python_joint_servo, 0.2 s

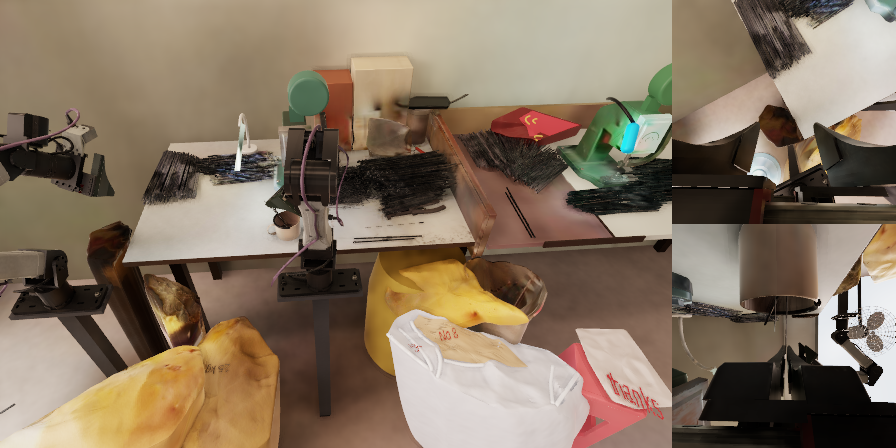R joints -8 74 34 -45 -45 100, 213 -194 107, 16 69 -71, -97 26 3, 3. L joints -9 45 44 -41 14 13, 226 240 186, 67 -36 -65, -47 -88 0, 87. Camera -640 -297 818, 73 -6 -68, -8 -100 0
right.servo_j([-0.138, 1.283, 0.598, -0.789, -0.781, 1.749])
right.gripper.move(0.003)
left.servo_j([-0.154, 0.786, 0.762, -0.714, 0.253, 0.221])
left.gripper.move(0.087)

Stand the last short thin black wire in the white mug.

right.servo_j([-0.164, 1.324, 0.581, -0.748, -0.786, 1.702])
right.gripper.move(0.000)
